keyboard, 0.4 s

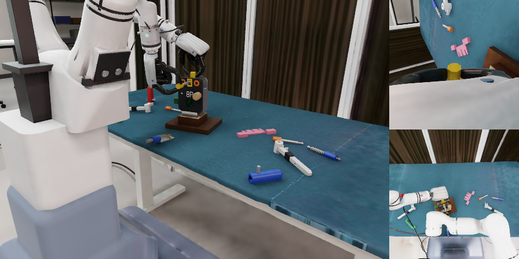R -48 205 951, 86 50 -13, -48 87 15, 15, tips -8 100 115, -25 114 146, -24 69 86, -40 74 73, -55 78 62. L -6 190 1047, 0 100 -2, 90 -1 -43, 17, tips -13 97 116, 3 116 149, 10 72 83, 28 75 80, 45 79 71. Camera 377, 0 35 94, 100 0 0

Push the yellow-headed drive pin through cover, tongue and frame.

R> d6 w13 x15 L> x17
